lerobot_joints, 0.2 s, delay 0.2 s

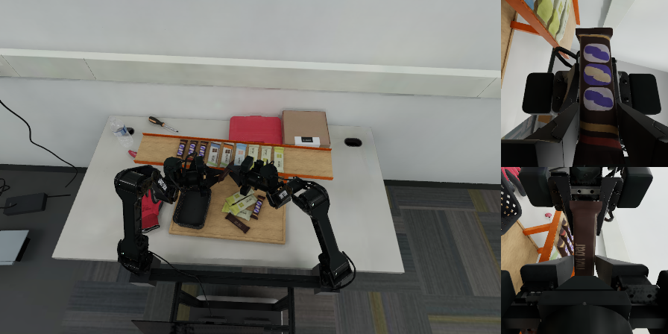R joints 37 133 56 71 -30 100, 369 55 264, 39 92 -8, 23 -1 97, 29. L joints -15 123 36 76 59 -94, 339 90 273, 27 -96 -8, 24 -1 97, 28. Camera -164 -39 1213, 51 1 -86, 7 -100 3
{"right_j1.pos": 37.3, "right_j2.pos": 132.7, "right_j3.pos": 56.1, "right_j4.pos": 71.1, "right_j5.pos": -29.8, "right_j6.pos": 99.6, "right_grip.pos": 36, "left_j1.pos": -15.1, "left_j2.pos": 123.2, "left_j3.pos": 36.1, "left_j4.pos": 76.1, "left_j5.pos": 58.8, "left_j6.pos": -94.3, "left_grip.pos": 35}

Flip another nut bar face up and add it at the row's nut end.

{"right_j1.pos": 37.3, "right_j2.pos": 132.5, "right_j3.pos": 56.1, "right_j4.pos": 70.8, "right_j5.pos": -29.8, "right_j6.pos": 99.9, "right_grip.pos": 63, "left_j1.pos": -15.1, "left_j2.pos": 123.2, "left_j3.pos": 36.1, "left_j4.pos": 76.0, "left_j5.pos": 58.8, "left_j6.pos": -94.3, "left_grip.pos": 17}
